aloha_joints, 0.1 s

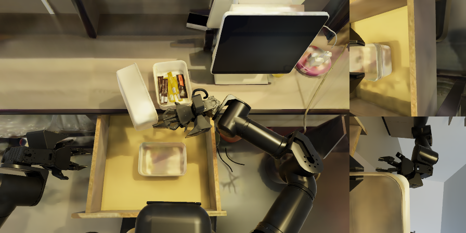R joints 107 -135 -97 -101 -72 -7 50, 396 50 171, -28 96 -5, 95 28 12, 4. L joints 71 73 85 -141 -149 -34 82, 285 315 94, 9 -45 -89, 99 -1 11, 39. Camera 151 2 867, 37 -3 -93, -1 -100 2
[1.244, 1.266, 1.480, -2.467, -2.609, -0.593, 1.425, 0.37, 1.872, -2.359, -1.689, -1.758, -1.263, -0.128, 0.878, 0.04]

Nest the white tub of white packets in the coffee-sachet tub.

[1.244, 1.266, 1.480, -2.467, -2.609, -0.593, 1.425, 0.38, 1.764, -2.352, -1.616, -1.862, -1.056, -0.094, 0.934, 0.00]
